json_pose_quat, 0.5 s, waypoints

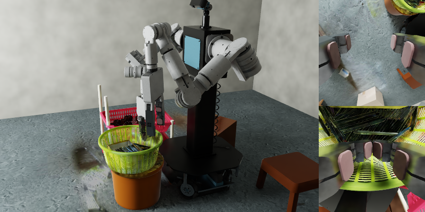R 376 -23 392, 0 0 -100, 20 -98 0, 16. L 459 415 673, -5 1 -100, -69 -73 3, 102. Camera 901 1675 1273, -32 -88 -34, -94 34 0
{"right": {"position": [0.376, -0.023, 0.392], "rotation": [0.000, -0.995, -0.099, -0.001], "gripper": 0.016}, "left": {"position": [0.459, 0.415, 0.673], "rotation": [0.006, 0.929, -0.370, -0.027], "gripper": 0.102}}

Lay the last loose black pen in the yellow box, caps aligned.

{"right": {"position": [0.377, -0.025, 0.393], "rotation": [-0.001, -0.923, 0.385, 0.002]}, "left": {"rotation": [0.006, 0.929, -0.370, -0.028]}}
